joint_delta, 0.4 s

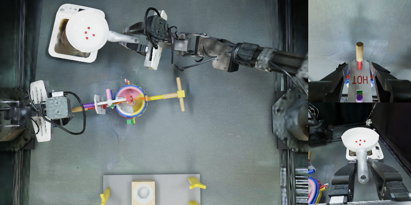R joints -29 22 18 -34 -30 26, 224 88 140, 19 95 -26, 98 -20 0, 23. L joints 4 -42 62 6 39 -9, 29 243 108, 8 -50 -87, 99 15 0, 35. Camera 0 7 849, 7 0 -100, 0 -100 0

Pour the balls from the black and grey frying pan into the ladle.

R538376685676473362486 L500500500500500500499
